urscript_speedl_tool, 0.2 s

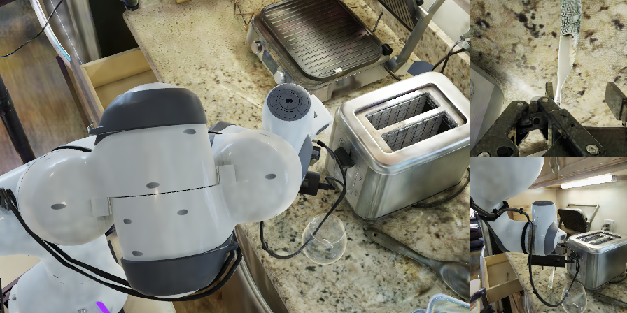R 104 1003 745, 5 93 35, -98 -2 20, 58. Camera 1052, 0 80 60, 100 0 0

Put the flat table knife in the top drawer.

speedl(in_tool([0.009, -0.005, 0.021, 0.00, 0.00, 0.00]), a=5)
rq_move(88)
